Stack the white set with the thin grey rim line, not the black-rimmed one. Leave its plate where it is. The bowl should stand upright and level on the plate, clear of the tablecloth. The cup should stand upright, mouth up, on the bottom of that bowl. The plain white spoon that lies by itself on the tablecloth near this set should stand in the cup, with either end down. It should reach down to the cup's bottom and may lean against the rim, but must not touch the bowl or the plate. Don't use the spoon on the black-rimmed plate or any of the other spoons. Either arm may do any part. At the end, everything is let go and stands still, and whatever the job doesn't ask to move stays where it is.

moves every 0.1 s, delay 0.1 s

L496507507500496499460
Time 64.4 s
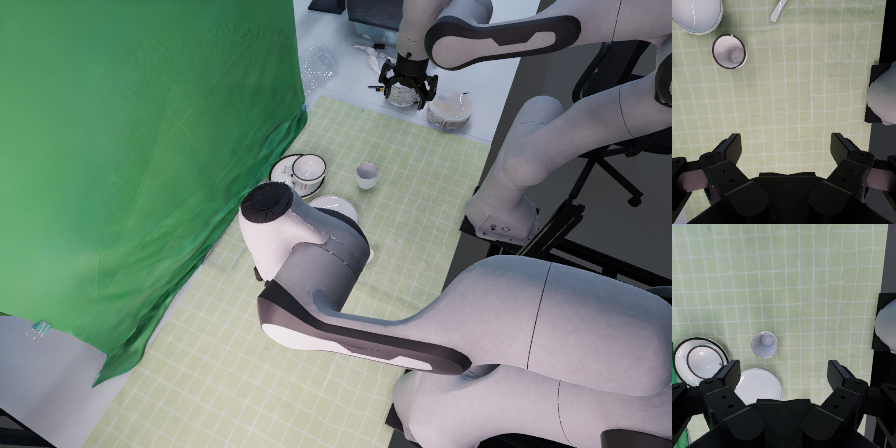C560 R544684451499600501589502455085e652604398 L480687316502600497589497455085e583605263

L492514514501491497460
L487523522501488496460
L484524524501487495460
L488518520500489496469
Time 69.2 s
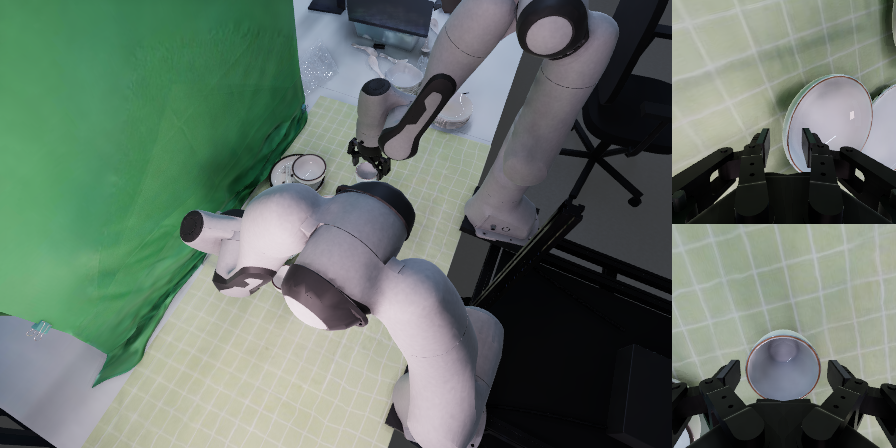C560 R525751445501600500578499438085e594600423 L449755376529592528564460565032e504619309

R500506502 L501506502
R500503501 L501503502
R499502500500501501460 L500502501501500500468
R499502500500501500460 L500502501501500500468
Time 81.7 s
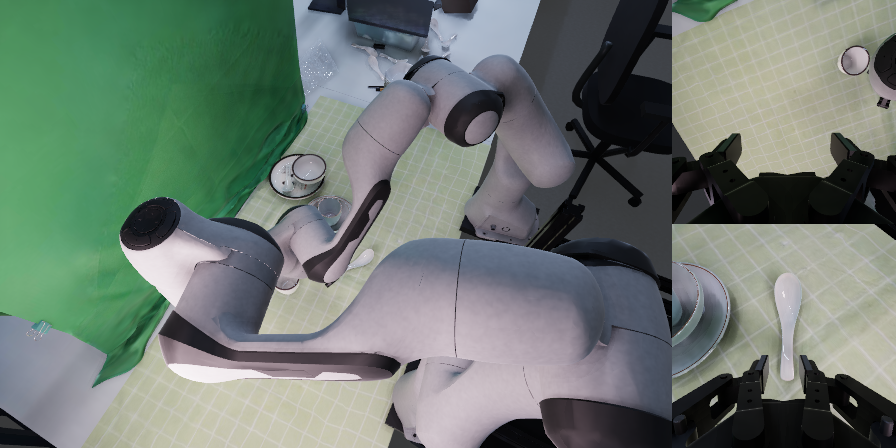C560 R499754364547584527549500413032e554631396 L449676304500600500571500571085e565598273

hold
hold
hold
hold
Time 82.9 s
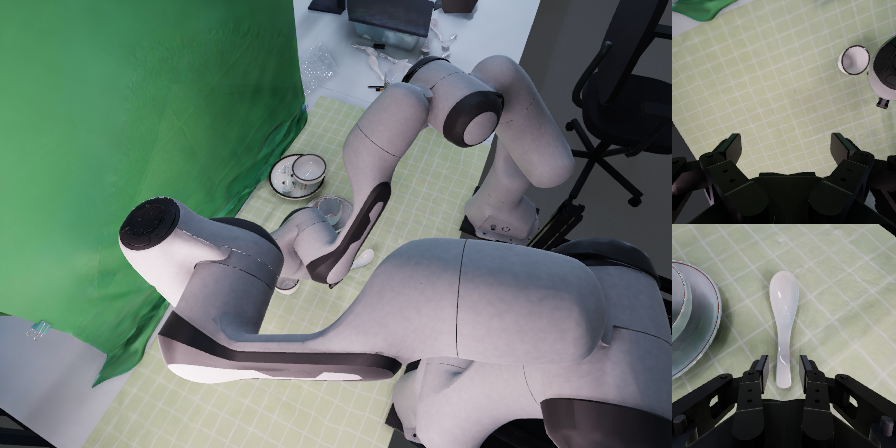C560 R502758364548584526548499412032e553631396 L449675304500600500571500571085e565598273

R505511503
R502506501
R501505501
R500503501501500500469
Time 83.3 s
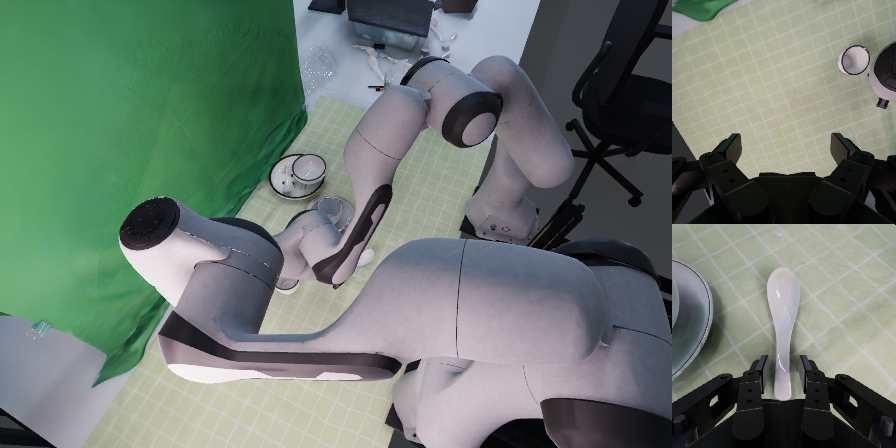C560 R505762365548584526548499412032e553632396 L449675304500600500571500571085e565598273

R500502501501500500469
R500502501500500501473
R500501500500500501483
R500501500500500501485
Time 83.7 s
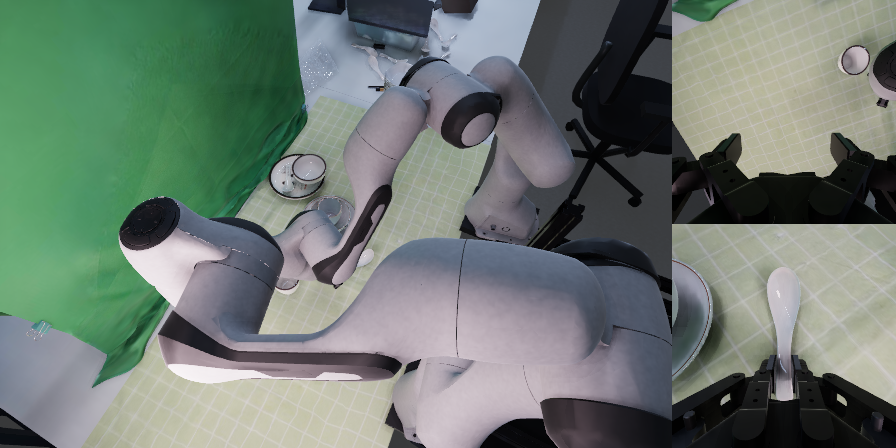C560 R505762366548584526548500412015e553632396 L449675304500600500571500571085e565598273

R500502500500500500485
R500502500500500500485
hold
R500492500
R500482500
R500470500
R501464499
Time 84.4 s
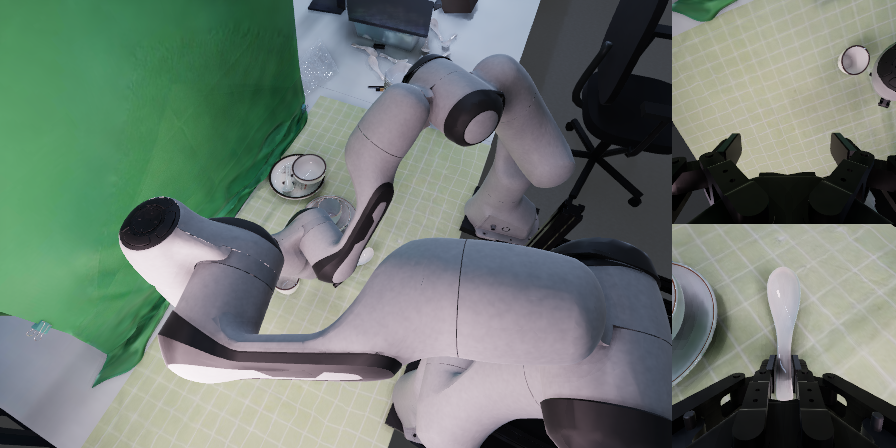C560 R504758366548584526548500412015e554630397 L449675304500600500571500571085e565598273

R502479500
R502494500
R502503500
hold
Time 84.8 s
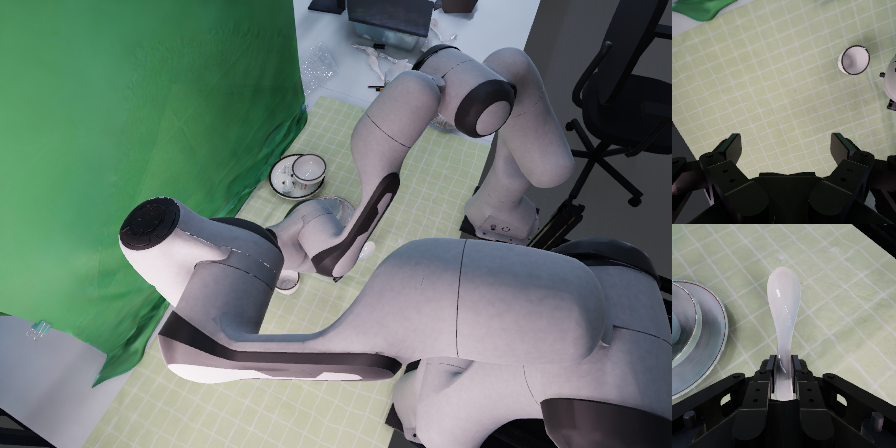C560 R505752366548584526548500412015e557626397 L449675304500600500571500571085e565598273

R500497499
R501498500
R501499500
hold
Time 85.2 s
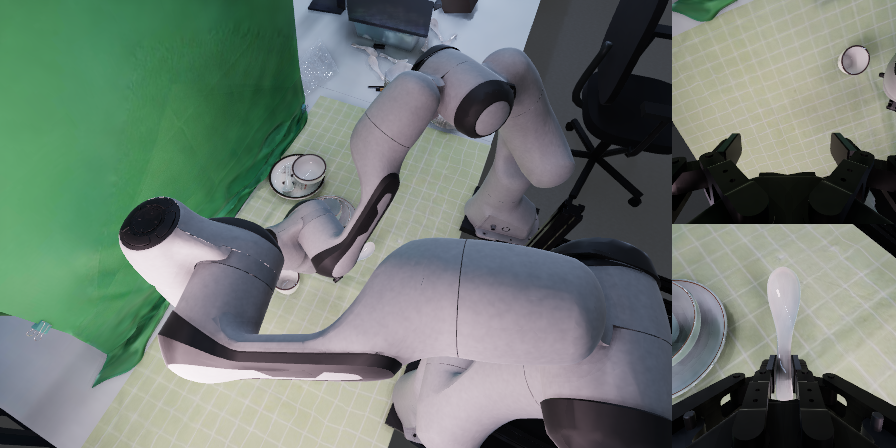C560 R504751366548584526548500412015e558625398 L449675304500600500571500571085e565598273

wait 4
R499492504497499503490
R498484508494498507490
R498472515490497512490
R499468518488496513490
R499467519487495514490
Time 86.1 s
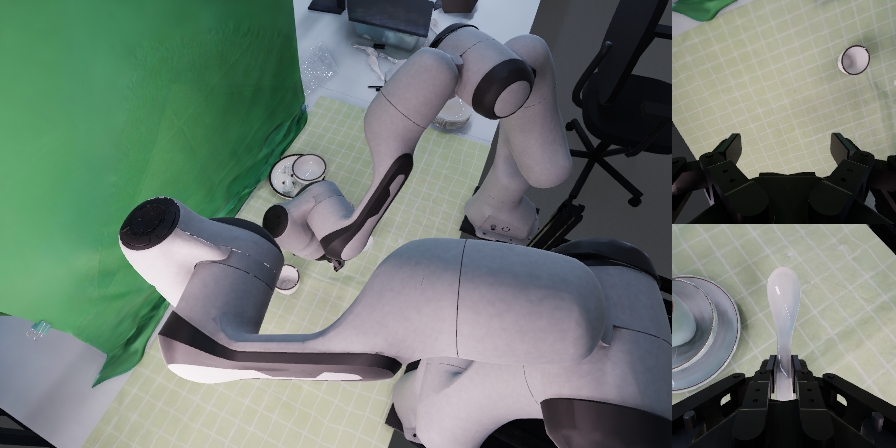C560 R503743369537591519551497414015e566616402 L449675304500600500571500571085e565598273

R499468518487495514490
R498468517487495514490
R499468517486495514490
R497471518486495514490
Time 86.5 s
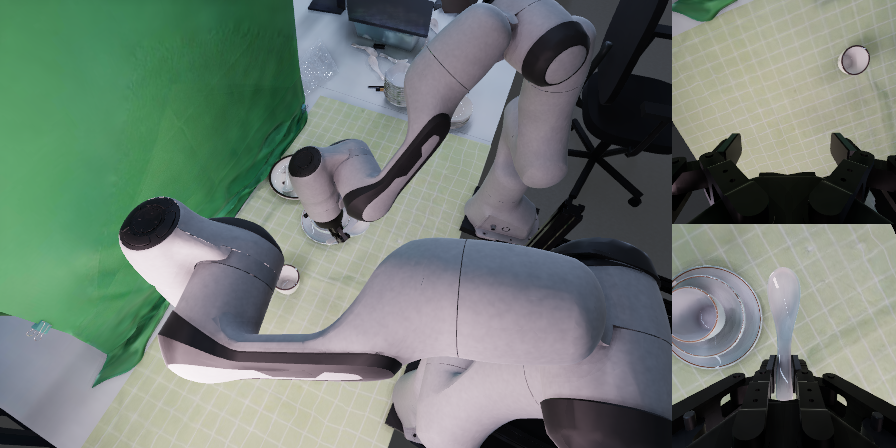C560 R501729377517598503559492419015e585603408 L449675304500600500571500571085e565598273

R498473520486495514490
R497478522487495514490
R496481523487496514490
R496488521487496514490
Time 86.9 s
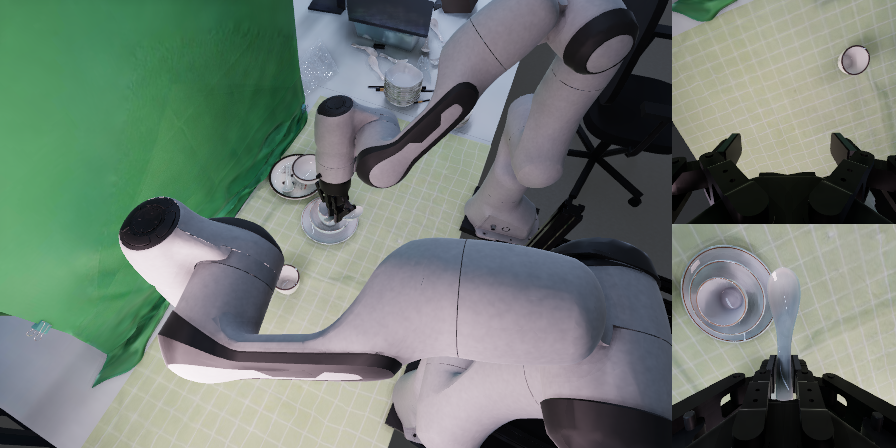C560 R499718385497599484566490426015e602597410 L449675304500600500571500571085e565598273

R497492516486495514490
R497495512486495515490
R497496512486495515490
R497497513487495514490
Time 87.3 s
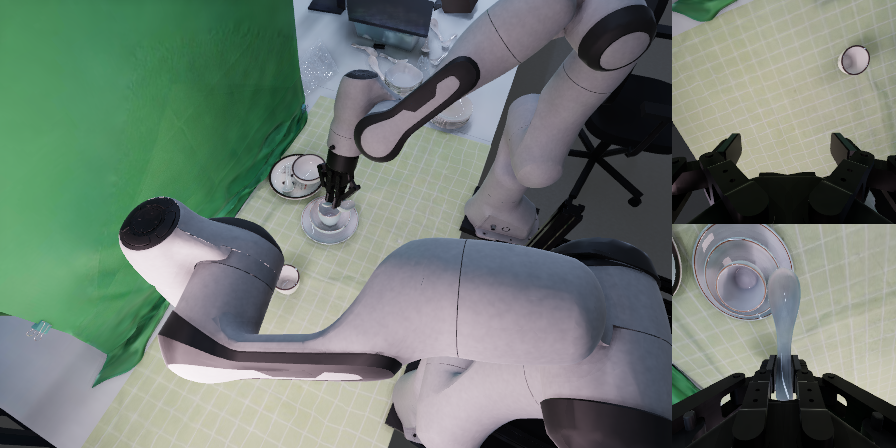C560 R497714393480591465573490432015e609596411 L449675304500600500571500571085e565598273

R496498514487495514490
R496498515486495514490
R496499515486495515490
R498501509492497509490
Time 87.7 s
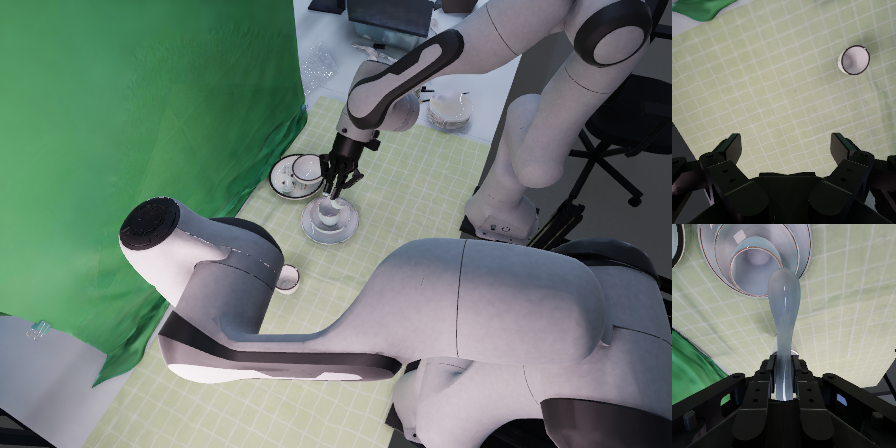C560 R496713398466577447579493440015e610596413 L449675304500600500571500571085e565598273

R498502508494498507490
R498500505494497507490
R497500510492498508490
R498502511494498506490
